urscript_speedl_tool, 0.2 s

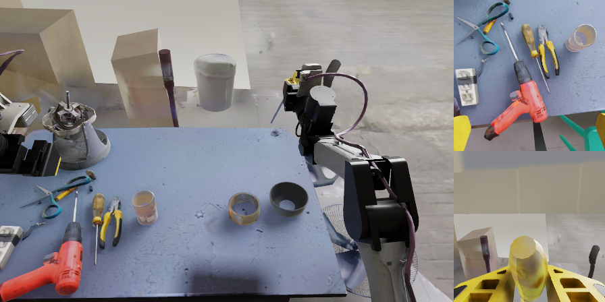R 191 429 799, -11 -19 98, 99 0 11, 22. L -369 401 424, 6 89 44, 100 -2 -8, 94. Camera 709, 0 65 76, 100 0 0

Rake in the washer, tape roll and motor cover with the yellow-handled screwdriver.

speedl(in_tool([-0.034, 0.031, -0.022, -0.05, -0.03, -0.01]), a=5) # right
rq_move(255) # right
speedl(in_tool([0.000, 0.000, 0.000, 0.00, 0.00, 0.00]), a=5) # left
rq_move(0) # left
